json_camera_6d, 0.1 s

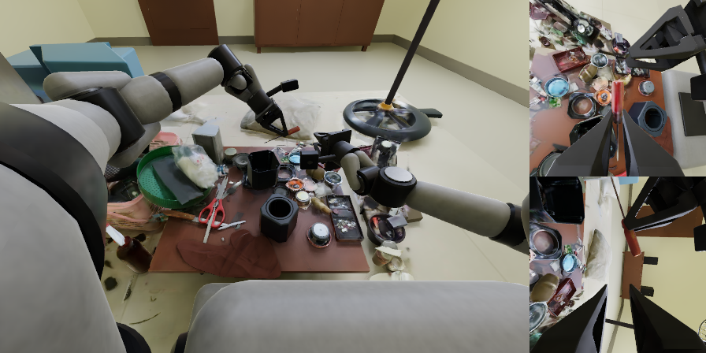R 150 -106 574, -39 -49 78, -7 -83 -55, 28. L 56 -130 588, 65 65 39, 2 50 -87, 12. Base. Camera 578, 1 -70 -72
{"right": {"position": [0.150, -0.106, 0.574], "rotation": [-0.919, 0.271, -0.287, -0.073, -0.831, -0.551], "gripper": 0.028}, "left": {"position": [0.056, -0.130, 0.588], "rotation": [0.761, -0.570, -0.309, 0.020, 0.497, -0.867], "gripper": 0.012}, "base": [0.000, 0.000, 0.000]}

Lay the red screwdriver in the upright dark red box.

{"right": {"position": [0.137, -0.114, 0.564], "rotation": [-0.877, 0.409, -0.253, -0.189, -0.776, -0.602], "gripper": 0.028}, "left": {"position": [0.056, -0.130, 0.588], "rotation": [0.762, -0.570, -0.309, 0.020, 0.497, -0.867], "gripper": 0.000}, "base": [0.000, 0.000, 0.000]}
